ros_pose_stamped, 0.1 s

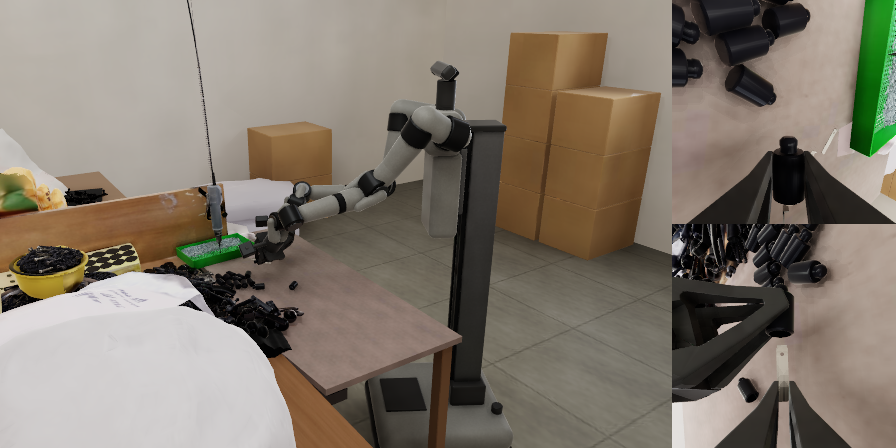R 577 60 68, 35 74 -57, 10 -64 -76, 6. L 629 96 56, 45 -49 -75, 40 -64 66, 19. Base. Camera 475 1868 822, -5 -94 -34, -100 5 0
right_pose: {position: {x: 0.5774, y: 0.0598, z: 0.0675}, orientation: {x: -0.886, y: 0.032, z: -0.183, w: 0.425}}
right_gripper: {position: 0.0062}
left_pose: {position: {x: 0.6294, y: 0.0957, z: 0.0564}, orientation: {x: 0.892, y: 0.279, z: 0.154, w: 0.322}}
left_gripper: {position: 0.0190}
base: {forward: 0.0000, left: 0.0000, turn_left: 0.000}

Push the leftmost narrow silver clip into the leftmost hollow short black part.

right_pose: {position: {x: 0.5800, y: 0.0621, z: 0.0662}, orientation: {x: -0.887, y: 0.032, z: -0.181, w: 0.424}}
right_gripper: {position: 0.0023}
left_pose: {position: {x: 0.6290, y: 0.0956, z: 0.0559}, orientation: {x: 0.892, y: 0.279, z: 0.153, w: 0.321}}
left_gripper: {position: 0.0000}
base: {forward: 0.0000, left: 0.0000, turn_left: 0.001}
